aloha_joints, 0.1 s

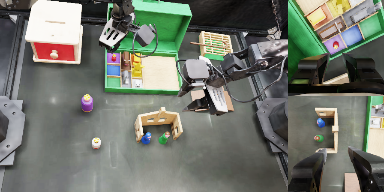R joints -4 -4 25 6 41 -14, 20 -52 151, -4 46 -88, 100 9 1, 38. L joints 36 20 3 0 65 68, 260 117 70, 0 -4 -100, -86 52 -2, 25. Camera -260 191 700, 46 -21 -86, -10 -98 19
[0.627, 0.349, 0.060, -0.002, 1.139, 1.185, 0.47, -0.072, -0.074, 0.442, 0.101, 0.709, -0.244, 0.72]

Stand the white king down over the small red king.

[0.598, 0.265, 0.173, -0.005, 1.110, 1.161, 0.45, -0.037, 0.025, 0.321, 0.113, 0.679, -0.242, 0.73]
